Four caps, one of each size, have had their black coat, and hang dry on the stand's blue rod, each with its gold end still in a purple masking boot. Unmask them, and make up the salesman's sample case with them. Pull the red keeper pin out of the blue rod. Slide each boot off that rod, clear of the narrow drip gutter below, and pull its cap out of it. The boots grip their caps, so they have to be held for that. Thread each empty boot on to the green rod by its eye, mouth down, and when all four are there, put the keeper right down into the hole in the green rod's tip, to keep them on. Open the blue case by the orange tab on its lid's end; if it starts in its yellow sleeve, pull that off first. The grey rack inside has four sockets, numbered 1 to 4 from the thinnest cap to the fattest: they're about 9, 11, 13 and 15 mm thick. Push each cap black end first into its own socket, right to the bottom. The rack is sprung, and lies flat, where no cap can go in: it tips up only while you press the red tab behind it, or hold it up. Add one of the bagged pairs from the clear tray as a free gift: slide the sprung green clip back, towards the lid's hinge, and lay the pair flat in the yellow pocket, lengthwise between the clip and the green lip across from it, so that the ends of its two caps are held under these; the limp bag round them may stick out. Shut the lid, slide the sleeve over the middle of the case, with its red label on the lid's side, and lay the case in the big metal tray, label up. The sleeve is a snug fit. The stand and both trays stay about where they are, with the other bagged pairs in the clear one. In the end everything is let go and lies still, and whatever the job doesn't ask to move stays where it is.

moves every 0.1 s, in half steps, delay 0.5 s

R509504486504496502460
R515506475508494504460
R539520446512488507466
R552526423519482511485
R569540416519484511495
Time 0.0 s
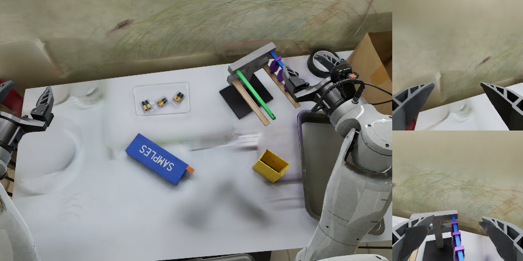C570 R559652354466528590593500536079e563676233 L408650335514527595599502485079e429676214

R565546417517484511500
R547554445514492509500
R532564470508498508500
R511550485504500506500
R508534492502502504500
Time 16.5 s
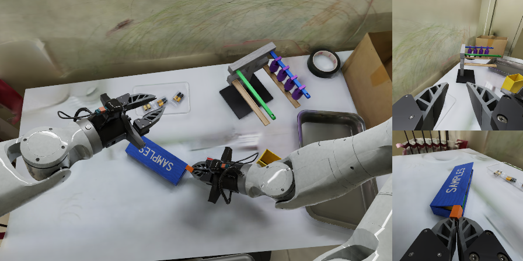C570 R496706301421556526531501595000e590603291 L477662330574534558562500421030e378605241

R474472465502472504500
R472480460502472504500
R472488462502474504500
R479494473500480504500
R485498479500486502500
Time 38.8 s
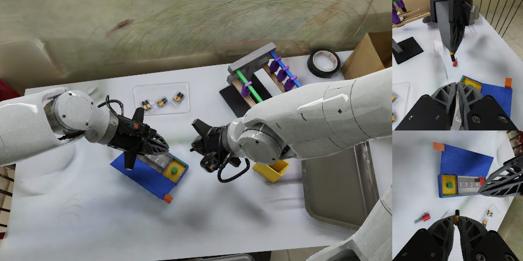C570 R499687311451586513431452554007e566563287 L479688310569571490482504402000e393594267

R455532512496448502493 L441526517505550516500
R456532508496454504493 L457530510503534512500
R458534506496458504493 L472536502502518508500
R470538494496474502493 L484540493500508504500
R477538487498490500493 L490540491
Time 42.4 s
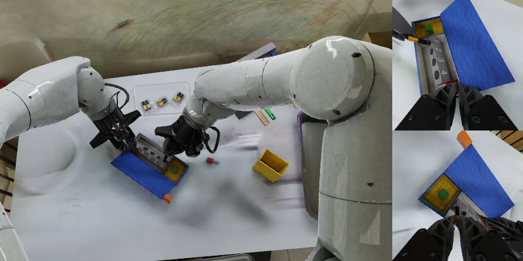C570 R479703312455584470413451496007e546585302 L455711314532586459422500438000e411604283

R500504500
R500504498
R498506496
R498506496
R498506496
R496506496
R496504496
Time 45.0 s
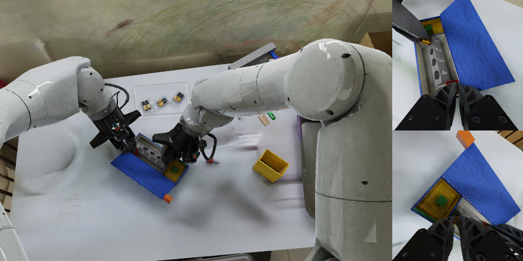C570 R478707309454584470413451497008e544587302 L455711314532586459422500438000e411604283

R521470515500506498519
R533458522498510498519
R553444521492532494512 L498496500
R569436518488552491500 L498490500
R579432512488558491500 L498488498
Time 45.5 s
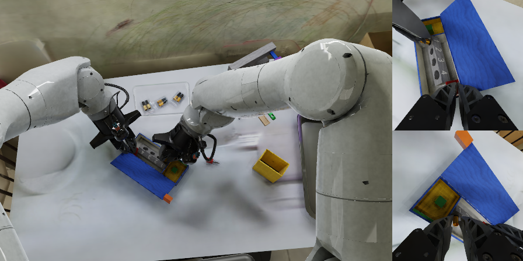C570 R477706309453583470413450497014e546586302 L455711314532586460422500437000e411604283

R579432514488558491500 L500488498
R577430512488558491500 L500474500
R575430514488558491500 L500458502
R575430512488558491500 L500460504
R577430514488558491500 L502468504
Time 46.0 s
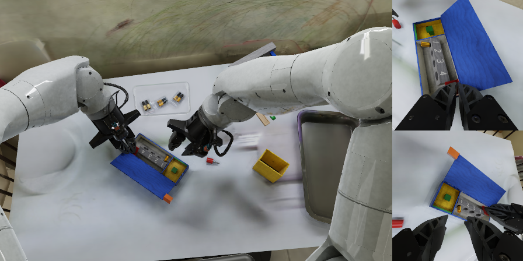C570 R488694312450583477414455525033e555575297 L455709314532586460422500437000e410603283

R573434516488558491500 L508476500498494496500
R571438520488558491500 L516478501496488492500
R565450526488558491500 L528464498489474483500
R558460531490558493500 L540448498483462477500
R550472537488558491500 L544442500481456475500
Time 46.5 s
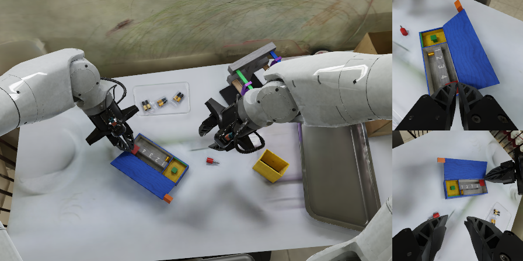C570 R507678314449586494437468571033e569559282 L455702314532586460422500437000e409599281

R546480541486558491500 L548440499481456473500
R545484549488558491500 L558446493484458471530
R547484549488558491500 L567452492486458471530
R546484547488558491500 L587464487492460469521
R546484547488558491500 L601472484496462468500
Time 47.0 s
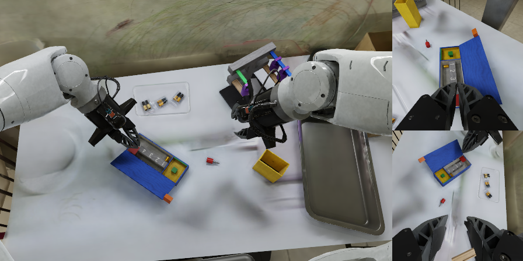C570 R523666319456589509482482597033e574550267 L462693313552576462439502421000e404598278

R551488551489556489500 L611478476496466466500
R557490555487556489500 L612482474496466466500
R571498564486558491500 L614482472496464468500
R584506573488558491500 L616482472498464466500
R590516573490552491500 L616482470498466466500
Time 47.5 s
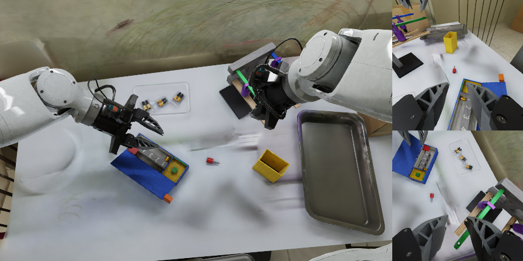C570 R534663330470594517534494594033e572548266 L480681313582555482475504403029e395599270

R586520571490544491500 L616484468496466466500
R561522549494524494500 L607488476495472474500
R536520530498508498500 L599494483493478480500
R515512511 L558496493497488490500
R510504507 L523498491
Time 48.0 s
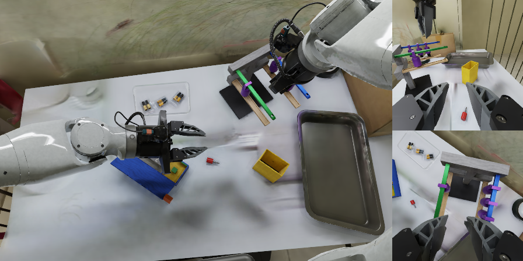C570 R550662344485598516576500566033e568550272 L507676311595528513512506401029e393608269

R504498504
R504498504
R504498502
hold
hold
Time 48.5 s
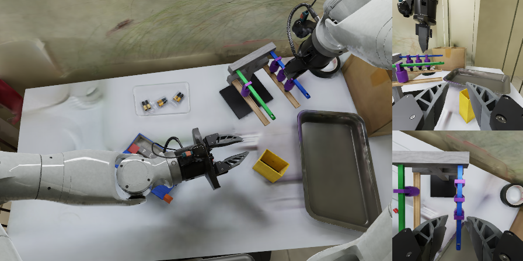C570 R560666352491599514585501553033e567556280 L528674308594512532532500405029e402621276

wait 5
R500514502 L526506509498498504500
R500526502 L551512521494494506500
R498536498 L561512525494492506500
R496536498 L557512525494492508500
R496524498500500500467 L541508518496496506500
R496510498500500500467 L527504514498498502500
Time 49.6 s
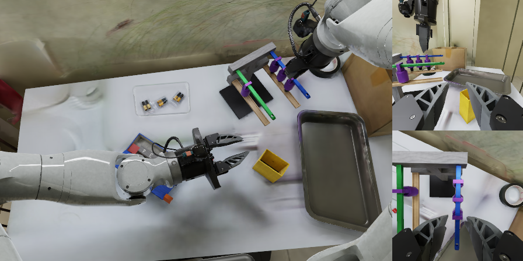C570 R561666353491599514585500553033e567557281 L529674308594513533533499406029e403621276

R496502498500500500480 L512506509
R498502498498500500482 L504502504
R496502498498500500482
R498502498500498500482 L498502504
L498502504
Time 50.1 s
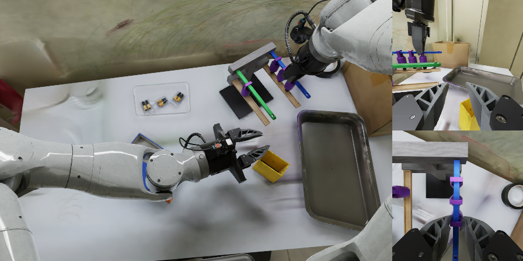C570 R561672353491598515585500553019e568559283 L542677313591520536537497407029e413623282

R498502498
R498502498
R498502498
R498502498
R498502498
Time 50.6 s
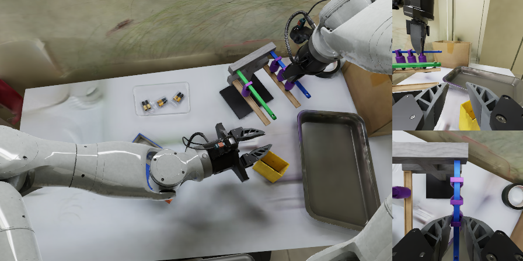C570 R561672354491598515585500553019e568559283 L543677313591520537538496408029e414624283

R498502498
R498502498
hold
R501500490
R505500482
R514500473
R520500467
R522500463
R522500463
R522500463
R524500463
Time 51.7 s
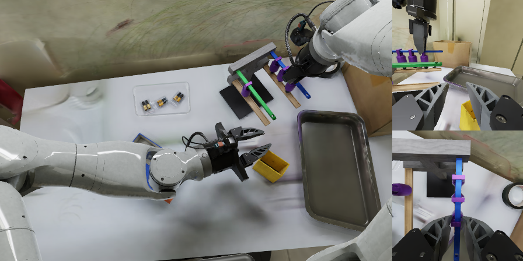C570 R562672352491598515584499554019e569559282 L542677313591520537538496408029e414624283

R524500463
R524500465
R522500465
R524500463
R510494466
